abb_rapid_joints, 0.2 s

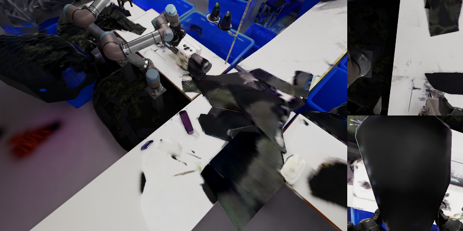R joints 71 -124 115 -101 -76 -33, 378 -199 383, 40 11 -91, -28 96 0, 82. L joints 102 -118 103 -75 -107 95, 260 385 397, 4 -30 -95, 99 13 0, 88. Camera -502 -1123 1360, 30 34 -89, 74 -67 -1
T_ROB_R: MoveAbsJ [70.7,-124.0,115.4,-101.1,-76.2,-32.6], vmax, fine, tool0;
T_ROB_R: g_MoveTo 81.9;
T_ROB_L: MoveAbsJ [102.0,-117.6,103.4,-74.6,-107.0,94.9], vmax, fine, tool0;
T_ROB_L: g_MoveTo 87.6;

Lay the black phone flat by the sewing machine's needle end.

T_ROB_R: MoveAbsJ [88.1,-112.3,107.2,-103.6,-74.9,-36.4], vmax, fine, tool0;
T_ROB_R: g_MoveTo 41.8;
